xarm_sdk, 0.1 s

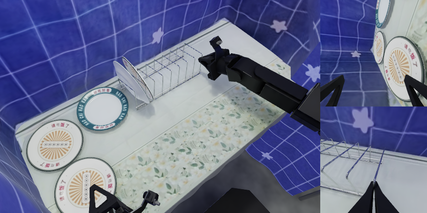R 580 -269 81, 89 11 -44, 15 -99 6, 2. L 377 253 100, 97 3 -23, -22 -12 -97, 98. Camera 204 205 707, 42 -32 -85, -60 -80 0
right.set_servo_cartesian([579.7, -268.7, 81.4, 171.7, -63.8, 16.1])
right.set_gripper_position(19)
left.set_servo_cartesian([377.1, 253.4, 99.6, -103.1, -6.3, -86.8])
left.set_gripper_position(837)

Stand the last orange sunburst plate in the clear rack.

right.set_servo_cartesian([579.7, -268.8, 81.4, 171.7, -63.9, 16.0])
right.set_gripper_position(0)
left.set_servo_cartesian([355.5, 273.7, 84.1, -106.8, -1.6, -85.0])
left.set_gripper_position(850)
